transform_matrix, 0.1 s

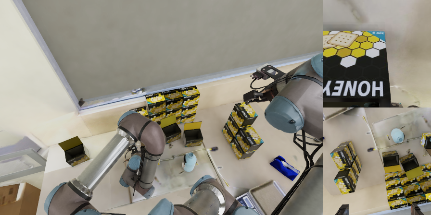R 372 -359 858, 48 -4 -88, 7 100 0, 87. L 529 174 127, 61 -1 -79, 0 100 0, 9. Camera -62 11 1339, 65 0 -76, -1 -100 -1
right matrix: -0.874 0.068 0.481 0.372 0.058 0.998 -0.036 -0.359 -0.482 -0.004 -0.876 0.858; gripper: 0.087
left matrix: -0.791 0.004 0.612 0.529 0.001 1.000 -0.005 0.174 -0.612 -0.004 -0.791 0.127; gripper: 0.009

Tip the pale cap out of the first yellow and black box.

left matrix: -0.956 -0.024 0.293 0.462 -0.029 0.999 -0.015 0.236 -0.293 -0.023 -0.956 0.135; gripper: 0.000
